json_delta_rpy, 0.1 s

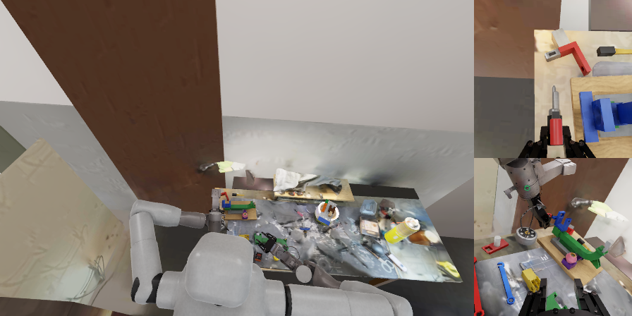R 298 -154 125, 64 72 -26, 76 -57 32, 36. L 462 96 45, 61 3 -79, 6 -100 0, 19. Camera -102 -39 1193, 65 4 -76, 8 -100 2

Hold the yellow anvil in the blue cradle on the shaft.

{"right": {"position": {"x": -3.8, "y": -3.3, "z": -1.2}, "rotation": {"roll": 0.3, "pitch": -0.3, "yaw": -0.9}, "grip": 0.53}, "left": {"grip": 0.07}}
